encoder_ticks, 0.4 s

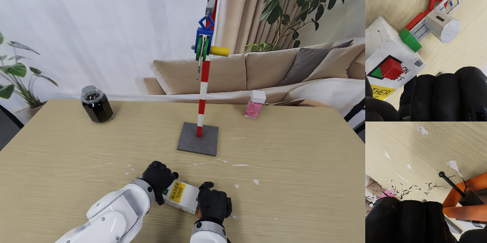R joints -108 -78 48 -106 -135 32 48, 322 -116 41, 22 -6 -97, -92 31 -23, 87, tips -29 -84 212, -13 -206 208, -4 -128 129, 4 -129 100, 23 -132 101. L joints 89 -61 -49 -107 99 -3 -31, 388 70 46, 0 0 -100, 94 -34 0, 68, tips -41 112 201, -24 200 197, -21 139 96, -6 135 87, 10 128 81. Camera 161 -12 621, 68 1 -74, 0 -100 -1
820,1156,2593,840,516,2415,2591,87,-29,-84,212,-13,-206,208,-4,-128,129,4,-129,100,23,-132,101,3058,1348,1488,831,3176,2014,1698,68,-41,112,201,-24,200,197,-21,139,96,-6,135,87,10,128,81

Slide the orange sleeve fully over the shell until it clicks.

807,1177,2600,800,512,2408,2598,94,-32,-80,211,-16,-210,208,-4,-128,129,4,-129,100,23,-132,101,3058,1348,1488,831,3176,2014,1698,25,-42,112,201,-24,201,197,-21,139,96,-6,135,87,10,128,81
